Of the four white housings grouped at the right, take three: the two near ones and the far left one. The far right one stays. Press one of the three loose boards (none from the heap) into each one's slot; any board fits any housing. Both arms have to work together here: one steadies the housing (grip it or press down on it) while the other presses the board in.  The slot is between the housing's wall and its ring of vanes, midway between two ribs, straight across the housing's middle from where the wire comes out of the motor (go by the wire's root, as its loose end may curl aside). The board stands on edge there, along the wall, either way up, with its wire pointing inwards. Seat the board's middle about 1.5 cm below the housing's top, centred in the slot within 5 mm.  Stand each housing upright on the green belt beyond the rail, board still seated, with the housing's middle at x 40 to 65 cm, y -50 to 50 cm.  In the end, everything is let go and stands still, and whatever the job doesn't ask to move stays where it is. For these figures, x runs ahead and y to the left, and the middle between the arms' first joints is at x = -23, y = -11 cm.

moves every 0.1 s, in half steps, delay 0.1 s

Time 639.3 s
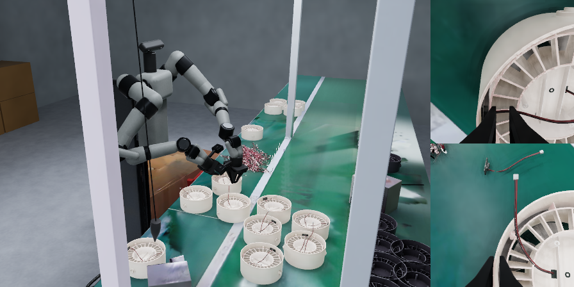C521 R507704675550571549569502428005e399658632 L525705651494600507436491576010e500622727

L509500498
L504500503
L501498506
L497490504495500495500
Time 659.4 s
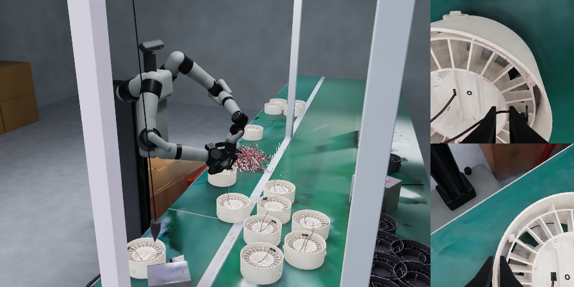C521 R496704679459570558581500558005e436641621 L519705691490599494584511553010e503618760

L528500515
L528500513503498494500
L520500512
L512500510
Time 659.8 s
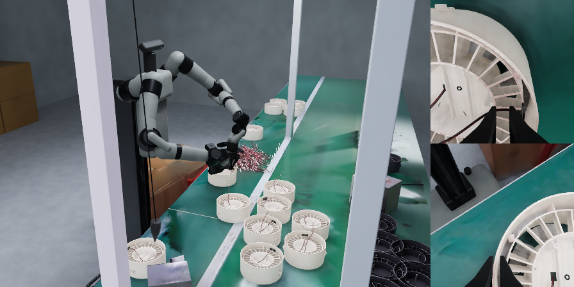C521 R496704679459570558581500558005e436641621 L522705692491599493584511553010e503618760

L510500510e502482498
L507498505e505480497
L503496505
L500488498503498494500
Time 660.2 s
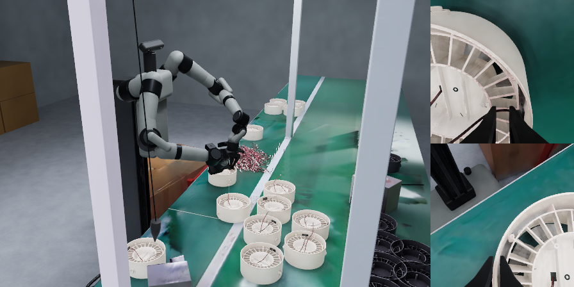C521 R496704679459570558581500558005e436641621 L522705693492599494584510553010e504616759

L497480495503500492500
L502468498506500489500
L511458498507500485500
L512470500504500489500
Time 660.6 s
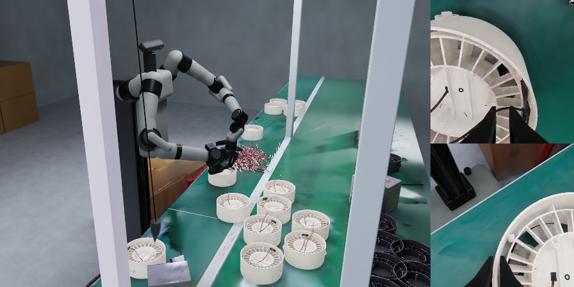C521 R496704679459570558581500558005e436641621 L521703693494600498584506554010e504613759

L509486498501500494500
L506496501
L504498501
L502496500
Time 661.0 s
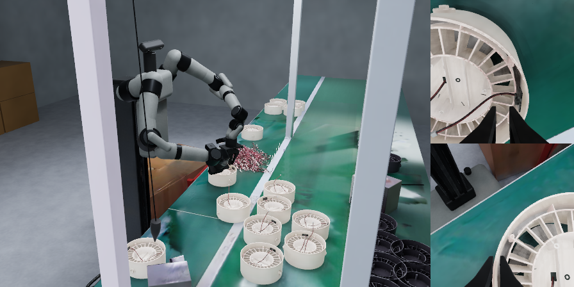C521 R496704679459570558581500558005e436641621 L522699693499600500584501554010e505610759

L502496500
hold
L502498498
hold
hold
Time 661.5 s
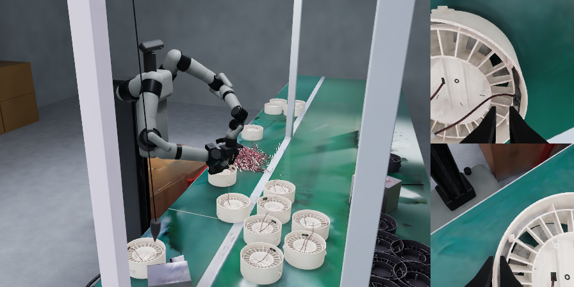C521 R496704679459570558581500558005e436641621 L522700693499600500584501554010e505610759

hold
R514482503500508500496 L505480507500496500500
R529466507500518500496 L509462516500494500500
R560454517498536500496e515462484 L530454548500480498500
R586442532501546496496e523462488 L543458577500466498500
R608452544501552494496 L552474603502456498500
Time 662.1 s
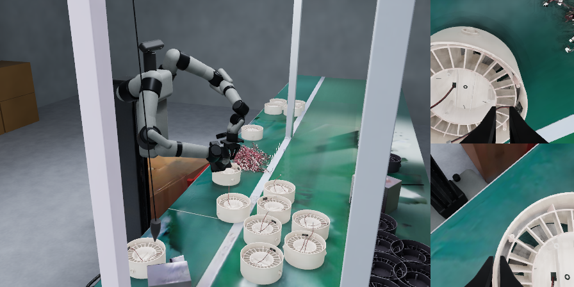C521 R502700681468570563591504542005e437638619 L524693697499600499579502562010e504604764

R618470556501556494496 L553484607502454498500
R622482569503558496496 L544490591502462498500
R623484571503556494496 L537488578502468500500
R628486564503556494496 L528488556500476500500e484492532
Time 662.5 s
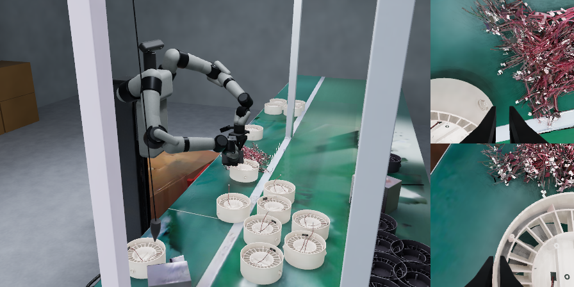C521 R521697688492572569600504508005e442638622 L533689715500600499560501580010e500597776

R634488555503558496496 L523490541500482500500e487496526
R637486541503558496496 L514496523500490500500
R638482534503558494496 L502500509
R633482506501556494496
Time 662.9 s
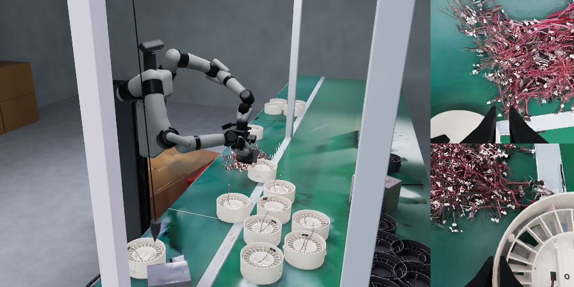C521 R550699698524572565592503462005e454645638 L537688723499600500550500587010e497595780

R626484487501552496496
R605500483503544496496
R585514489501534496496
R558518507503520496496
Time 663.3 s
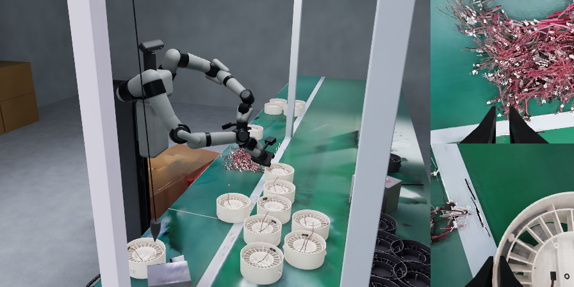C521 R572702693545573552574502433005e465644652 L537688723500600500550500587010e497595780

R543512512503512494496
R524504511501506494496
R513502504
R508502499
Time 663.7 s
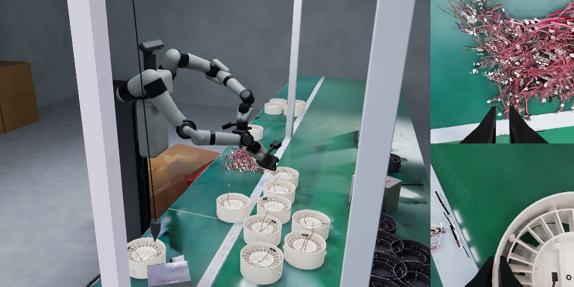C521 R577706694550572548569502427005e470641660 L537687723500600500549501587010e497595780

R507506497
R505504497
R503502496
R503502496
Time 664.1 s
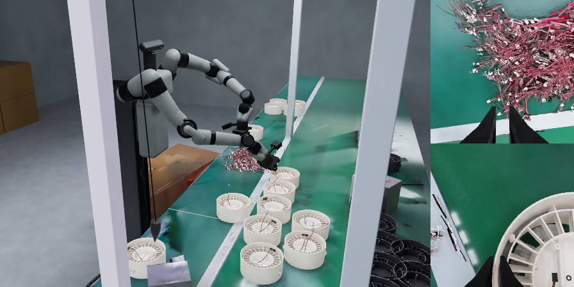C521 R578706695550571549569501427005e471640661 L537687723500600500549500587010e497595780

R503502496
R501502496
R501502496
hold
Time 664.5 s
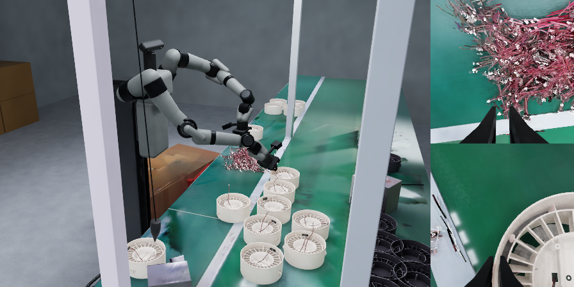C521 R579706695550571549569501427005e471640661 L537687723500600500549500587010e497595780

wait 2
R502500498500500500521
R502500498500500500521
R501500496500500500518
R503498496
R504496499
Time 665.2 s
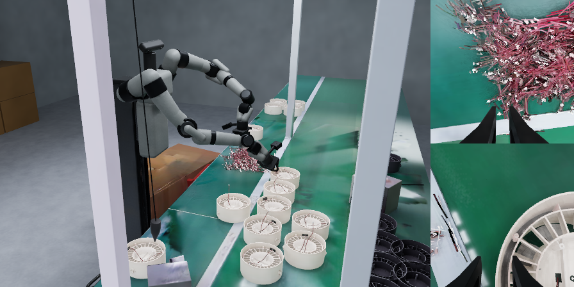C521 R578707695550572549569501428025e471640661 L537687723500600500549500587010e497595780

R504494499
hold
R500480500
R502462502
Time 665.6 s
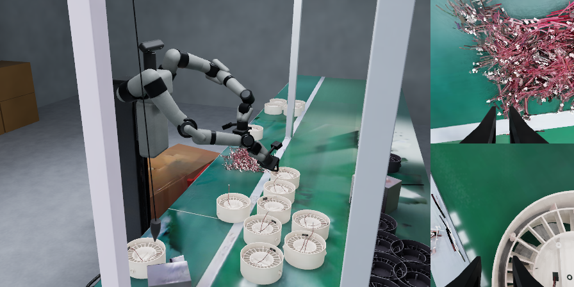C521 R579706695550571549569501427025e471640661 L537687723500600500549500587010e497595780

R496436501
R488422500
R462424497
R432442494
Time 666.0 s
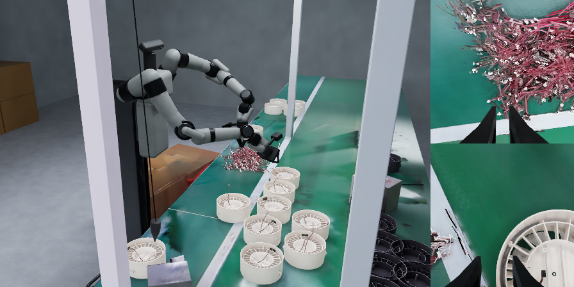C521 R578693695552571548568500427025e468642656 L537687723500600500549500587010e497595780

R420470491
R423492486
R438496493
R451490499
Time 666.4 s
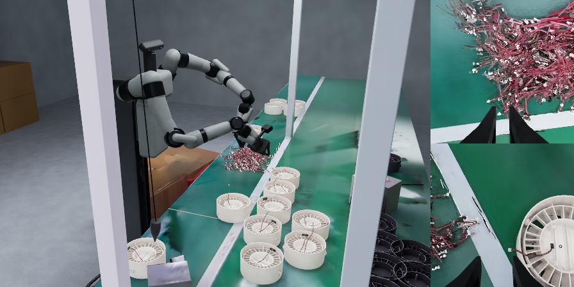C521 R565684693551571548568500427025e458648647 L537687723500600500549500587010e497595780

R471498501
R486504501
R493506505
R495504505
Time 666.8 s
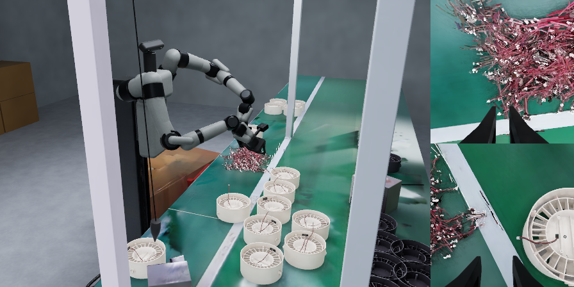C521 R561683693552571548568500427025e455650644 L537687723500600500549500587010e497595780

R495504505
R495502505
R495502503
hold
hold
